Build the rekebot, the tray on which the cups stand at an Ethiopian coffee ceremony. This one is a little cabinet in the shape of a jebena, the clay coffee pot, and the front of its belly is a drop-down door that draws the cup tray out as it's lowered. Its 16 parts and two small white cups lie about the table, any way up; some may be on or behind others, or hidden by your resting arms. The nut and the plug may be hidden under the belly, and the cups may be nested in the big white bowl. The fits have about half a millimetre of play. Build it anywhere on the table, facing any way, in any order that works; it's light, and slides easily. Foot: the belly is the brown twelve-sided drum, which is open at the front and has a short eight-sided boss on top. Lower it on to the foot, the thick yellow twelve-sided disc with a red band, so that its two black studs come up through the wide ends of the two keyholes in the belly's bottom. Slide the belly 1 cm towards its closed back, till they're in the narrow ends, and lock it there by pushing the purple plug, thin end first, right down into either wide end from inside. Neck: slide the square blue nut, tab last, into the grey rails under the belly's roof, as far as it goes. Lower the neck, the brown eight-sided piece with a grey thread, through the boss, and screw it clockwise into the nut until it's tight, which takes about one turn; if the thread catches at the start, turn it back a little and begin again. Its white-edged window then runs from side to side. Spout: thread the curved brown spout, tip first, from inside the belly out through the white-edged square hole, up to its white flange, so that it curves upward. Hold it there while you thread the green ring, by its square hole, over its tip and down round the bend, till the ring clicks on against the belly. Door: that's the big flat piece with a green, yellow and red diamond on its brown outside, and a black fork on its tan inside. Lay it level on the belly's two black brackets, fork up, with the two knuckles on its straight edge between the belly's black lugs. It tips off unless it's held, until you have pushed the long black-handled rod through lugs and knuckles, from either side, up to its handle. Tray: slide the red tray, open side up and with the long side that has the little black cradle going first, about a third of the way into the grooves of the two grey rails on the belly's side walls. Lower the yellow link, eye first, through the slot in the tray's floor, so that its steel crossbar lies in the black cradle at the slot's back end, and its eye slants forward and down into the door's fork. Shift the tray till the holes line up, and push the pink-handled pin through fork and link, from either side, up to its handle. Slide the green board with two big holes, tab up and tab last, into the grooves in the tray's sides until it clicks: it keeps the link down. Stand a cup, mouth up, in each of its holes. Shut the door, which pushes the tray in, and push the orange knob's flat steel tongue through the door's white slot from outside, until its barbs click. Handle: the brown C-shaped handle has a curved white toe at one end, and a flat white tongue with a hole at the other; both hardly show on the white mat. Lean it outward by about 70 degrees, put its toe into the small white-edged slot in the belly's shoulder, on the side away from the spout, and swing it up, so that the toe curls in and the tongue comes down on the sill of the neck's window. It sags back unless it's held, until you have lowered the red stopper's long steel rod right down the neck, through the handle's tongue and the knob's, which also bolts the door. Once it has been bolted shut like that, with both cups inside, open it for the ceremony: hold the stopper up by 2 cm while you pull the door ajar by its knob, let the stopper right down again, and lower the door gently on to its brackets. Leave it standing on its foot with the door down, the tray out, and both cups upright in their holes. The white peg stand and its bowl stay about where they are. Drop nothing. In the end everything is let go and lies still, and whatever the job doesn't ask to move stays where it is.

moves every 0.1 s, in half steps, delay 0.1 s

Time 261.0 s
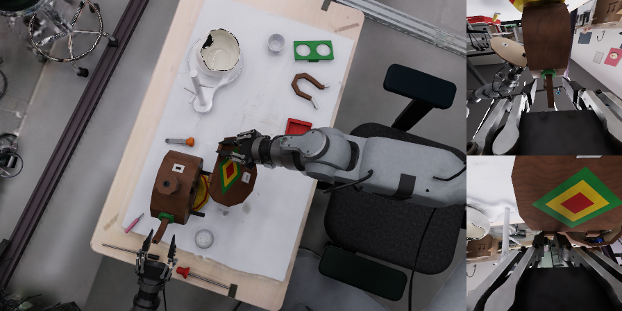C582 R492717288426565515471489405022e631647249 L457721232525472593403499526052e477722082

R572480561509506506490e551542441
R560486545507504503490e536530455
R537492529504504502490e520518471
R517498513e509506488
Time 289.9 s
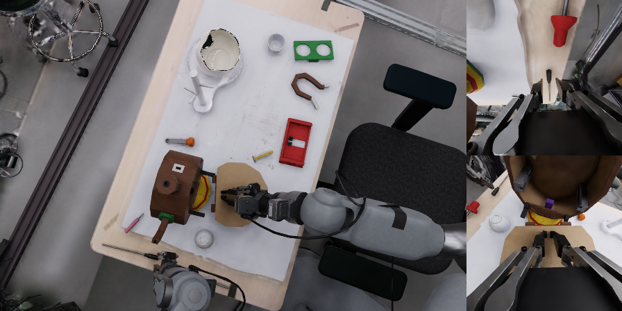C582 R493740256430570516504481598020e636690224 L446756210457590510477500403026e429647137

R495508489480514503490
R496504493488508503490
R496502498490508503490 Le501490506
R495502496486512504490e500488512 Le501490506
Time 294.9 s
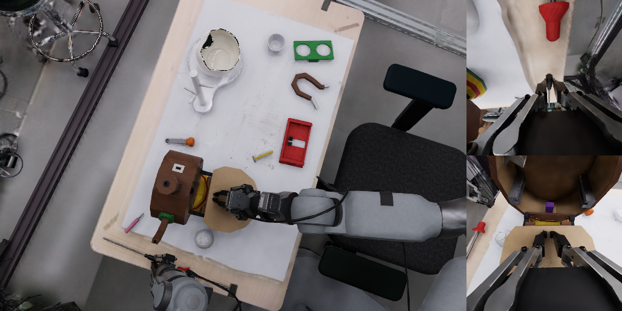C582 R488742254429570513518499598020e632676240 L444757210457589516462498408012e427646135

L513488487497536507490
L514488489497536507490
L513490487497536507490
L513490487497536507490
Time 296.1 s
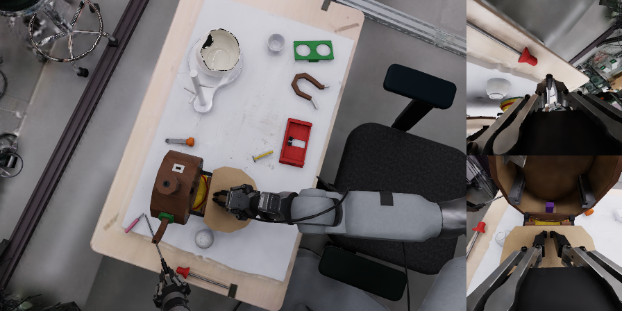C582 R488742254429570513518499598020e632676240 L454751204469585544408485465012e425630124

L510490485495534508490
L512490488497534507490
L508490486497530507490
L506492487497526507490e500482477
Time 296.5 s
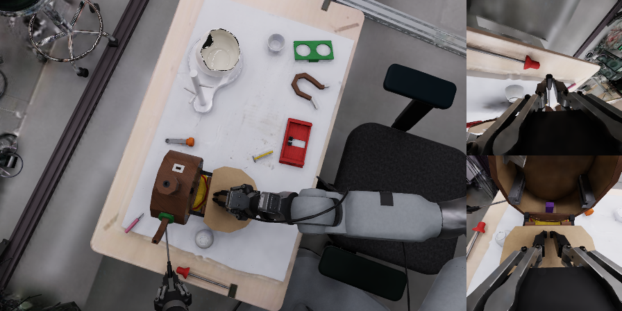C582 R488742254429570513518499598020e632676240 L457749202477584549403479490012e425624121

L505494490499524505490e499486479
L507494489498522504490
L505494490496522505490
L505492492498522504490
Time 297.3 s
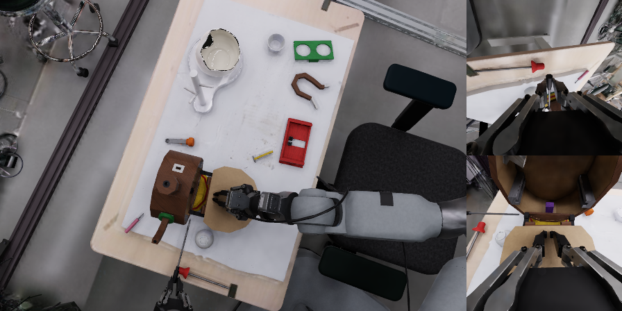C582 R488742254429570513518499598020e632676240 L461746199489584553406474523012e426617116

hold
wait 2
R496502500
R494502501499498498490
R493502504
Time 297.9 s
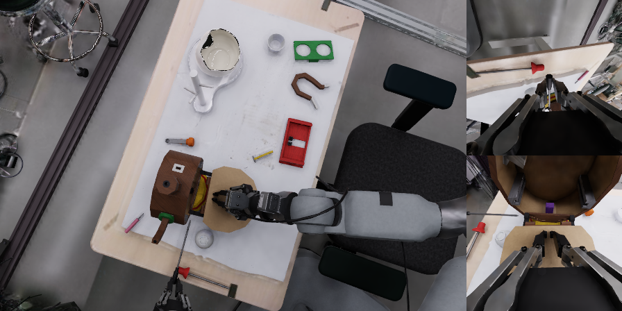C582 R487742255430570513518499598020e632676240 L460746199489585552406474523012e426616116

R491502505
R494504501e494498509
R497502499e497494507
hold
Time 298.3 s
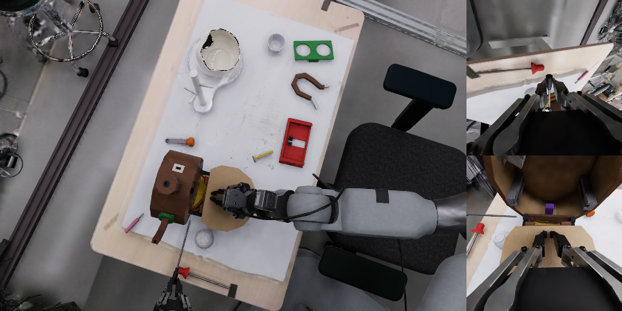C582 R486743255430570512517500599020e630677241 L460746199489585552406474523012e426616116

hold
hold
R497502502 L502500503
R494504501498498501490 L503500505
R492504502 L502500508
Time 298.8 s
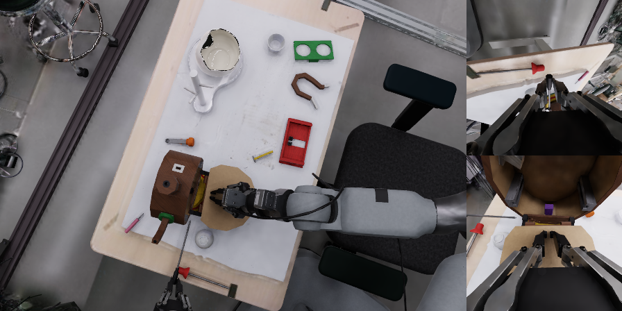C582 R486743256430570512517500599020e630677242 L460747199489585552406474523012e427616116

R494504506 L503498510
R495502503 L502498508
R496502500500504500490 L502498508
R495502499500510500490e496534482 L503500510
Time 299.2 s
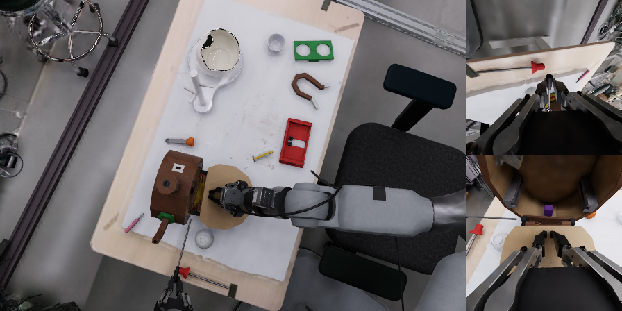C582 R484743256429570512517500599020e629678242 L461747200489585552406474523012e427616117

R495502499500512500490e495538480 L504500507
R492500498500510500490 L502500503
R490498499
R490500499
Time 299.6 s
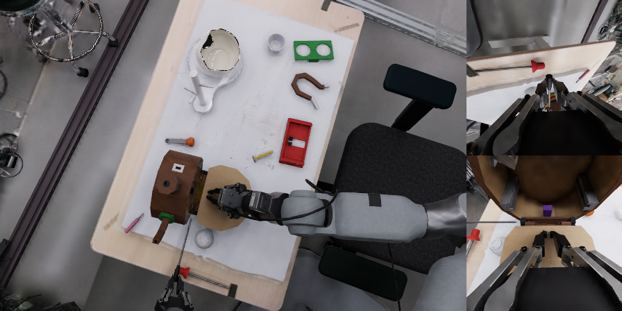C582 R483744256431570517524500597020e628684239 L461747200489585552406474523012e427616118

R496500500
hold
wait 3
R500502500 L502498503
R498502501501498502490 L504498507498498501490
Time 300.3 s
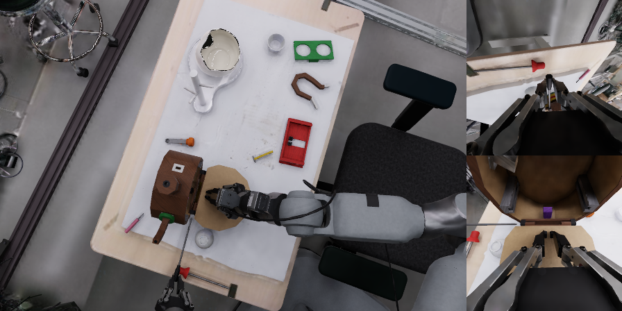C582 R482744256431570517524500597020e627686239 L461747201489585552406474523012e427616118

L505498509
L504500507
L501500502
hold
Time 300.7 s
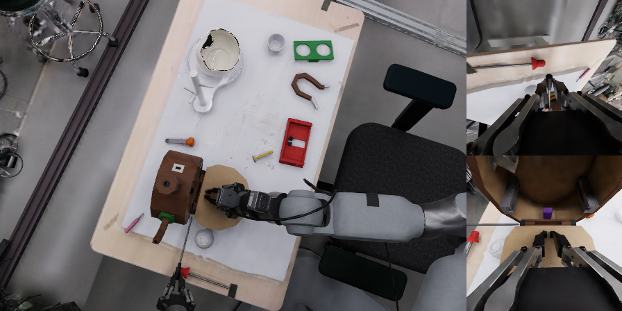C582 R482744256430569517523500597020e627685239 L462746202488585551406473523012e427617120

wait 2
L502502503
L502500508
L502500511
L501500509
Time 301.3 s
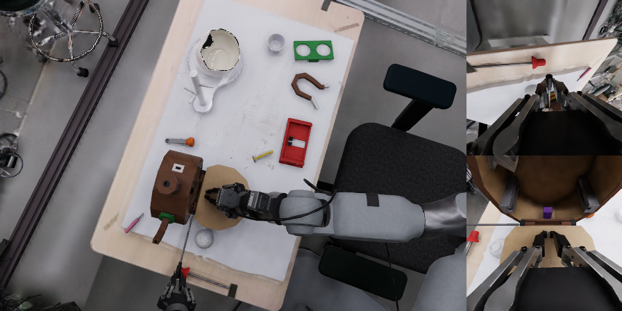C582 R482744256430569517523500597020e627685239 L463746203488585551406473523012e427617121

L502500508
L502500508
L502500511
L503500512
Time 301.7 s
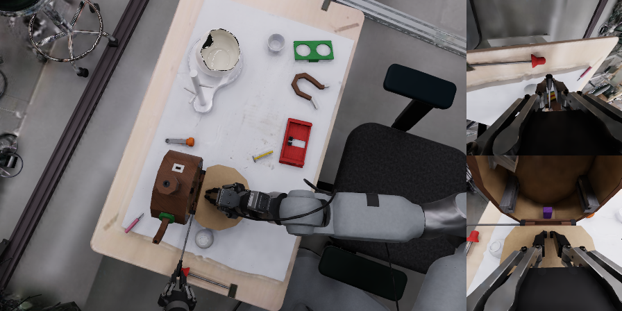C582 R482744256430569517523500597020e627685239 L463746204488585551406473523012e427617122

L501498509
L502498508
L502500511
L503500512
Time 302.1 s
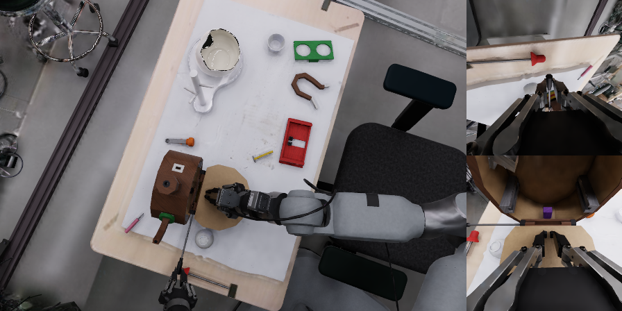C582 R482744256430569517523500597020e627685239 L463746206488585551406473523013e428617124

L502498511
L501498506
L500498504
hold
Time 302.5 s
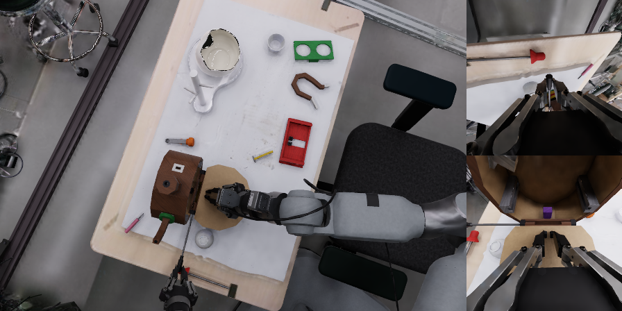C582 R482744256430569517523500597020e627685239 L463746207488585551406473523013e428618125

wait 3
L506500525
L511498545
L512498554
L512498554e501528525
L513498555e499536522
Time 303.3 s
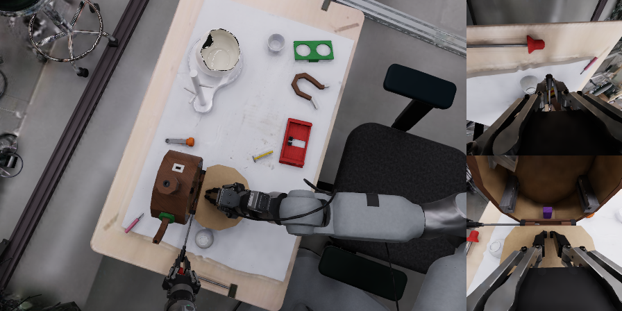C582 R482744256430569517523500597020e627685239 L465746215488585551406473523013e429619131

L514500557
L510498548
L508498537
L508498533e495532508
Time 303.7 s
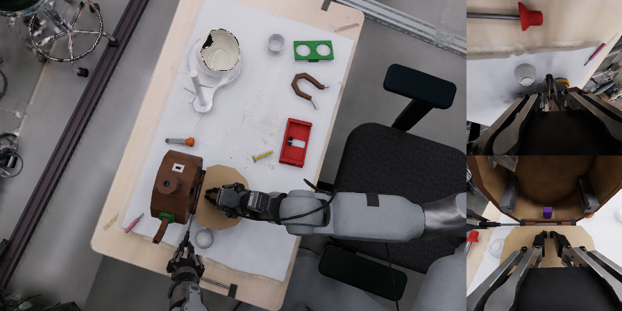C582 R482744256430569517523500597020e627685239 L468746224488585551406473523013e430624136

L508498533e493536504
L508498533
L508498528
L505498520
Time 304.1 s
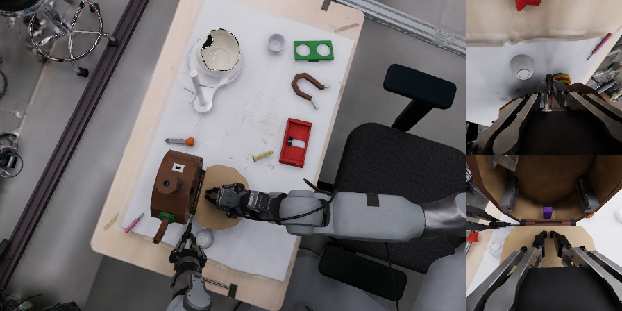C582 R482744257430569517523500597020e627685239 L469747230488585551406473523013e430629138

L503498517e499516503
L503498517e498518501
L505498516
L503498517
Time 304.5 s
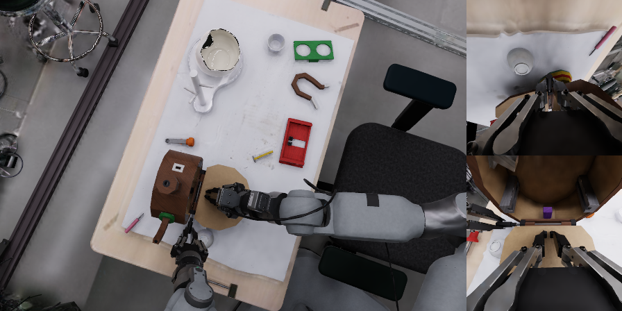C582 R482744256430569517523500597020e627685239 L470747233488585551406473523013e430631140

L503498517
L502498511
L500498504
hold
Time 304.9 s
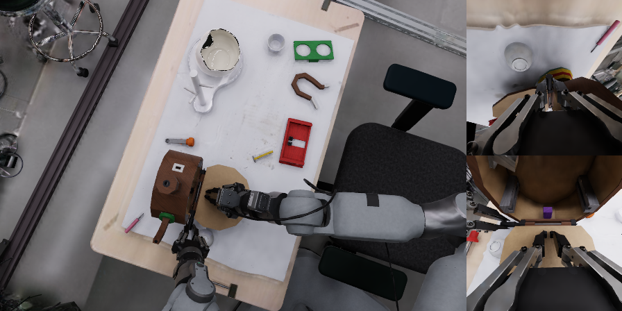C582 R482744256430569517523500597020e627685239 L470747235488585551406473523013e431631141

hold
R500500500499500503514 L501498502502500499514
R500500500499500503513 L501498502502500499512
R500500500500500500510 L501498502502500499510
L500504496
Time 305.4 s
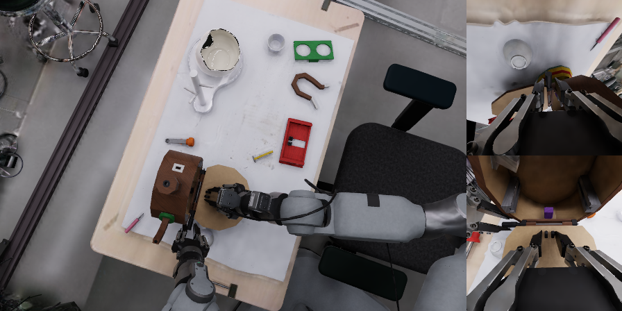C582 R482744256429569516523501597029e627685239 L470746236488585552406473522022e431631141

L500504496
L500504496
L500504496
L500504496
L500504496
L500504496
L500504496
L500504496
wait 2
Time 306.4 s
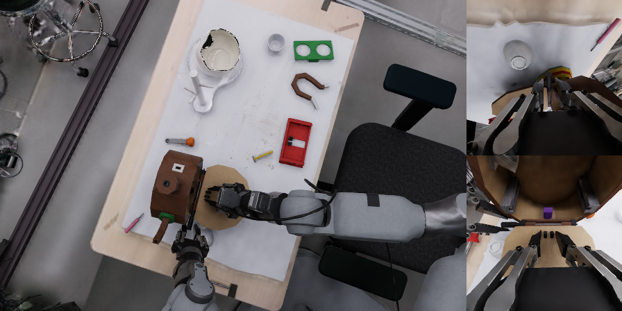C582 R482744256429569516523500597030e628685239 L470746236489585552406474522023e431632141

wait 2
R509492499
R517484497
R521478496
R520478495
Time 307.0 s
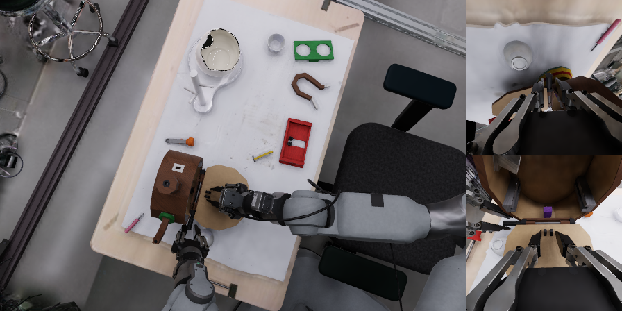C582 R484742256430569516523501597030e629682239 L470746236489585552406474523023e431632141

R514486496e512456516
R514484496500500500509e511446522
R520484495502498499509
R520480495502498499506
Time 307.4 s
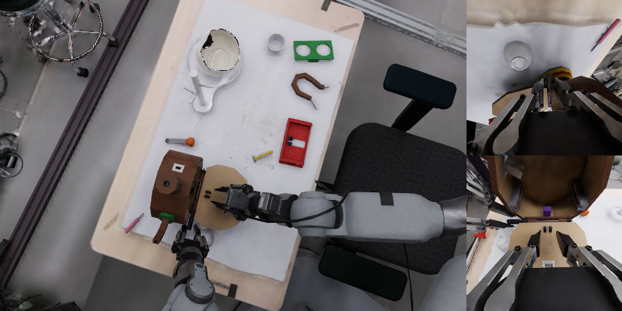C582 R488739255430569517523500597035e632673241 L470746236489585552406474523023e431632141

R520480495
R511484495e503428524
R504492495e497442525
R503502498
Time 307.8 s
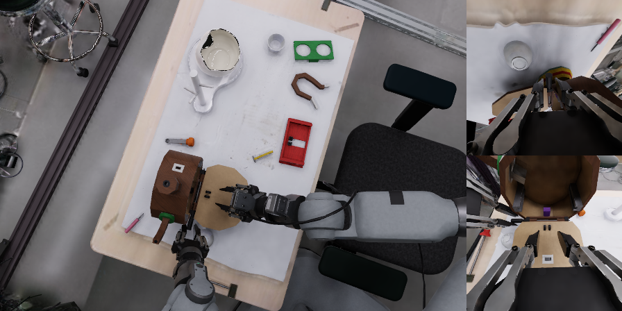C582 R491735255430569517523500597039e634664243 L470746235489585552406474523023e431632141

hold
hold
hold
R499498510503500501500e501494502
R498500539511496503500e495480510
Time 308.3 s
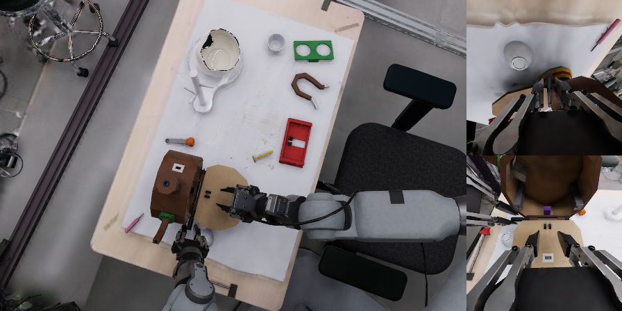C582 R491735254430569517523500597039e633660245 L470746235489585552406474523023e431632141

R497504577523490500500e486458523
R502506611534484498500e476440533
R503500632542476496500e467424539
R513498644549468489500e458412539
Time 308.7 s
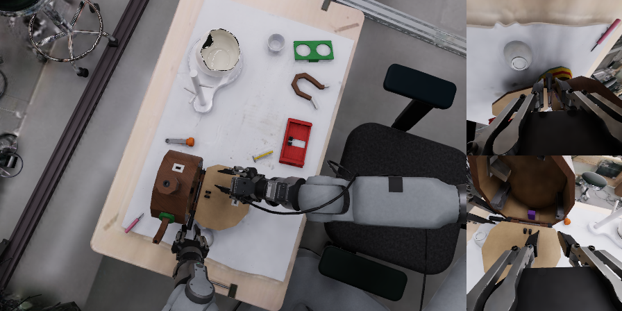C582 R489734270427564522512481597039e630652250 L470746235489585552406474523023e431632141

R525494649556458480500e458416530
R539492649556452473500e446398531
R555480656555452467500e425360534
R578476651553450456500e432378518
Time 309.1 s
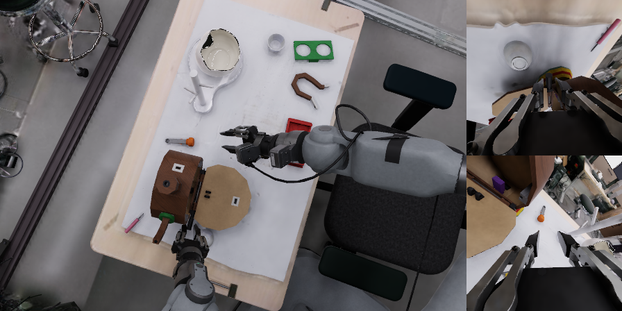C582 R494733298428566522475447581039e621634256 L470746235489585552406474523023e431632141

R593474640547454450500e442406505
R597462633542460449500e446418500
R591454615533470454500e455432495
R574458591525480464500e466450495
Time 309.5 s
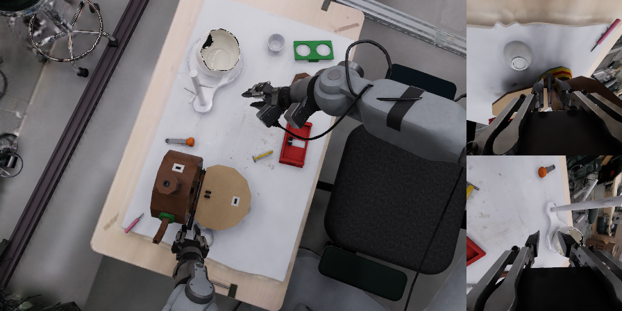C582 R512727324447581524433442546039e609614258 L470746235489585552406474523023e431632141

R547470558514490477500e479470496
R520488525505498492500e492488498
R506498506
hold
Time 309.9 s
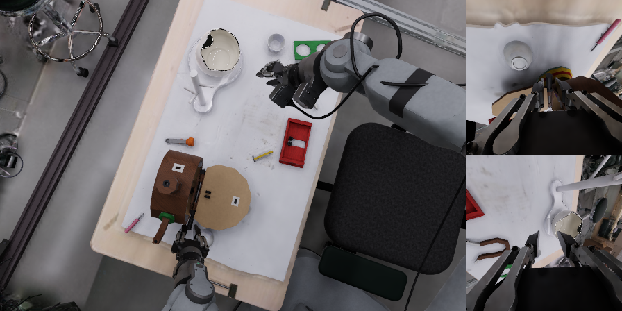C582 R520722333456586528422448536039e605608257 L470746235489585552406474523024e431632141

hold
hold
R510510508502498496500e495502503
R539536533511496484500e483506510
R577566565519494470500e468516520
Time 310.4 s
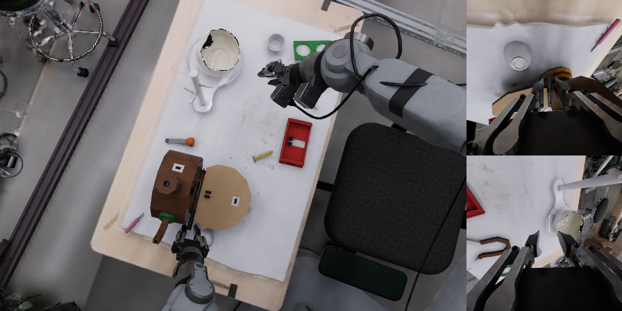C582 R522723335458586529421450534039e603608258 L470746235489585552406474523024e431632141

R607584587524490459500e458528528
R627590601529484452500e452538532
R630588599530480449500e449544531
R623580587525478449500e452548529
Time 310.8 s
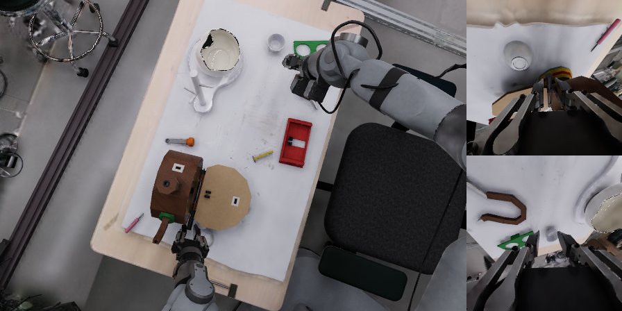C582 R544740353481588543406471517039e596614263 L470746235489585552406474523024e431632141

R605566572520478455500e459548525
R578548555517480466500e469540519
R549528534511488479500e483526510
R519512512502496492500e493512504
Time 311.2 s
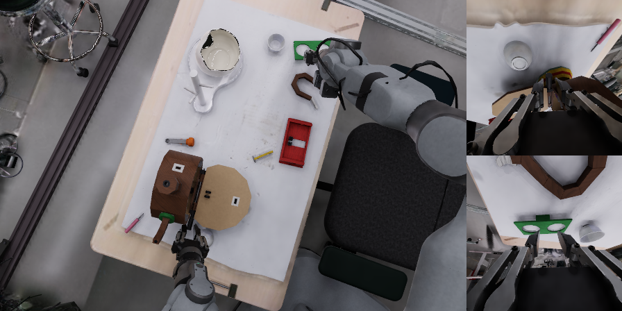C582 R563751366499584553400498500039e588622267 L470746235489585552406474523024e431632141

R501500506
R498496504
hold
hold
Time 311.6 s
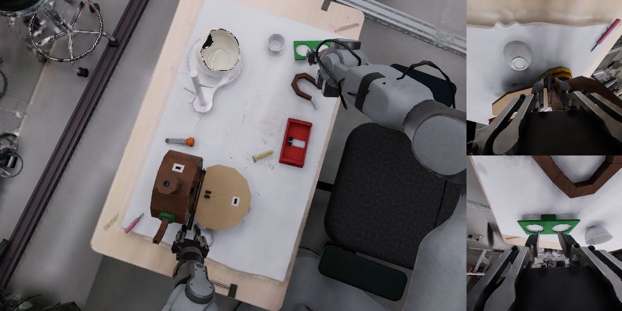C582 R565752367500584554400500499039e588623268 L470746235489585552406474523024e431631140

L499488487
L499478472
L499472468
L499472468
L500480481
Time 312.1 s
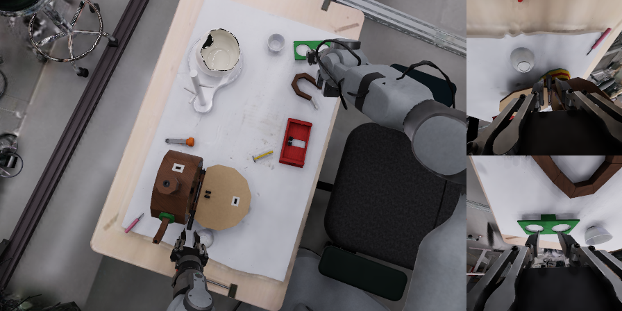C582 R565752367500584554400500499039e588623268 L470743230489585552406474522024e429629137

L500490496
hold
hold
hold
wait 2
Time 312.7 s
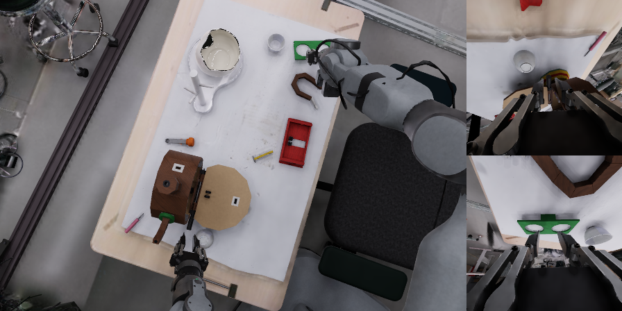C582 R565752367500584554400500499039e588623268 L470741228489585552406474523024e429627135

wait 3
R500506504
R501512509
R501514509
R501512506502500499500e508518502
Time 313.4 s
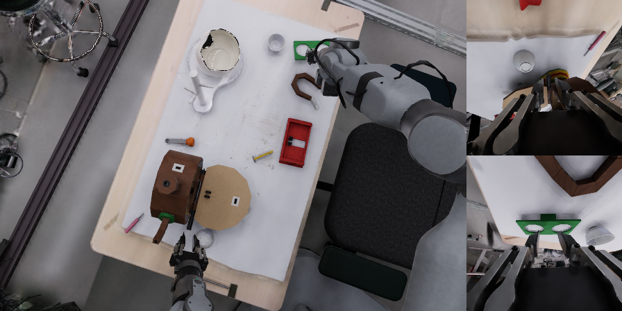C582 R565753368500584554400500499039e587625268 L470741229489585552406474523024e429627135

R501510506e513516502
R500510504
R501508506
R502508503
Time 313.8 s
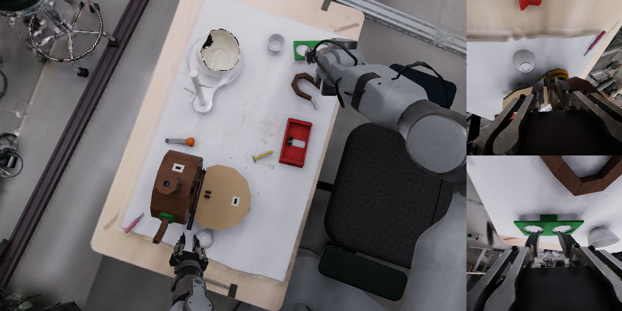C582 R565755369500584555400501499039e587627269 L470741229489585552406474523024e429627135

R500508504
R500508504
R499508505
R499508505
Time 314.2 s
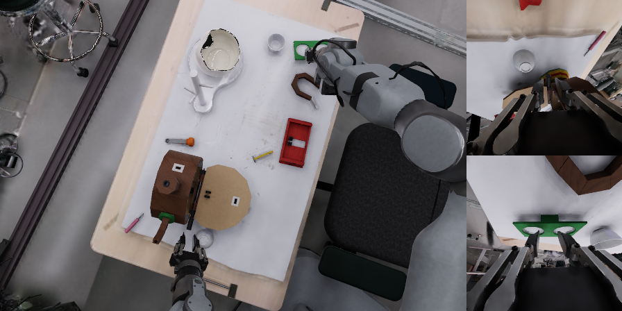C582 R565756370500584555400501499039e586629269 L470741229489585552406474523024e429627135

R500508504
R500510504
R500510504
R500508504
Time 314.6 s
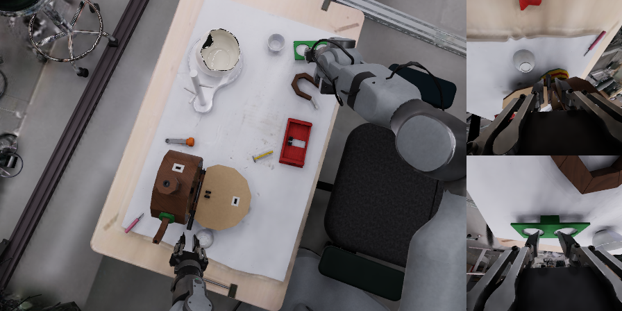C582 R565758371500584555400501499039e585630270 L470741229489585552406474523024e429627135

R499506503
R498504501501498502461
R497502499501498502461
R503502498500500500473
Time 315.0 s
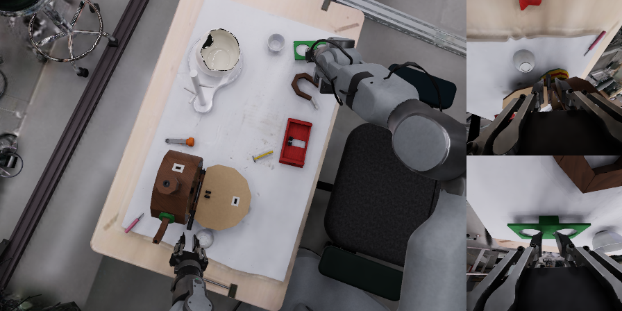C582 R564759372499584555400501498023e584631270 L470741229489585552406474523024e429627135

R503502498498502501482
R503502498498502501482
R503502498500500500482
hold
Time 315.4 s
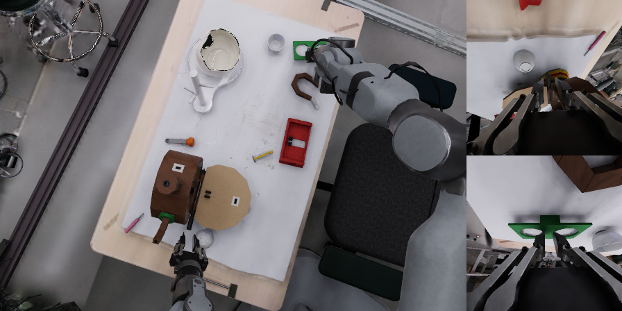C582 R564759372499584555400500498018e584631270 L470741229489585552406474523024e429627135

R503502498
R503502498
R503502498
R504502500
hold
R502496499
R502492499
R500490500
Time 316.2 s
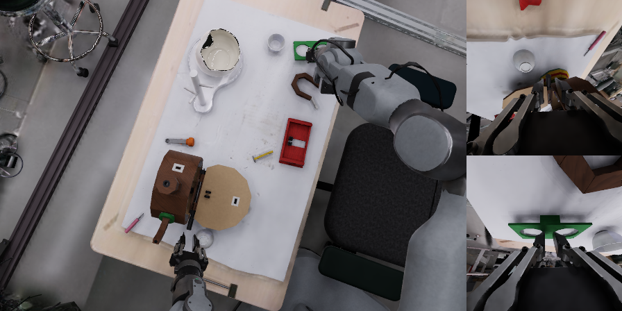C582 R565758372499584555400500498018e585631270 L470741229489585552406474523024e429627135

R500490500
R500490500
R500490500
R500490500
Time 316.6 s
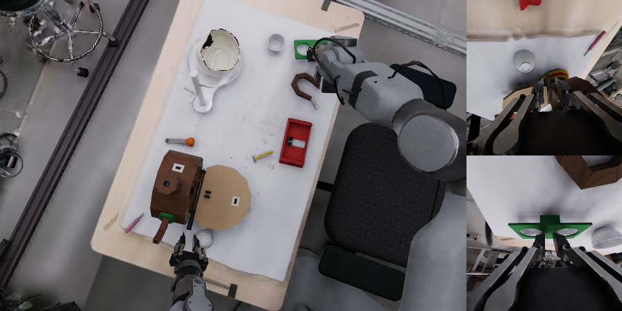C582 R565756372499584555400500498018e586629269 L470741229489585552406474523024e429627135

R500492500 Le504492507
R500492500 Le504490507
R500490500
R502490499 L500504496
